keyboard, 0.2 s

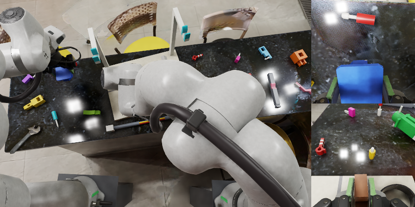R 91 872 411, 85 49 22, 26 -1 -97, 20. L -392 815 417, 0 100 0, 98 0 21, 61. Camera 917, -1 95 32, 100 1 0

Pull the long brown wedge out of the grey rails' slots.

R> d5 w1 x20 L> x40
